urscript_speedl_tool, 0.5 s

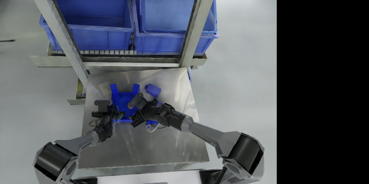R -21 752 317, -48 79 38, -66 -4 -75, 61. L -158 820 375, 1 59 81, -100 0 1, 6. Camera 849, -2 87 49, 100 2 0

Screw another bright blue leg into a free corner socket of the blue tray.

speedl(in_tool([0.001, -0.002, 0.002, -0.42, 0.01, -0.47]), a=5) # right
rq_move(72) # right
speedl(in_tool([0.000, 0.000, 0.000, 0.00, 0.00, 0.00]), a=5) # left
rq_move(255) # left
